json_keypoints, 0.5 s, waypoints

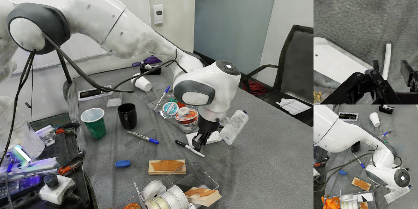R 604 -315 51, -6 16 -98, -93 -38 0, 38. Camera 246 -734 615, 34 75 -56, 89 -46 -7
{"arm": {"points": [612.0, -334.4, 168.7, 631.1, -304.0, 50.6, 577.7, -325.6, 50.5]}}

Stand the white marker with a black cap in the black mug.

{"arm": {"points": [607.6, -331.9, 127.3, 621.3, -304.4, 8.9, 577.6, -321.7, 9.2]}}
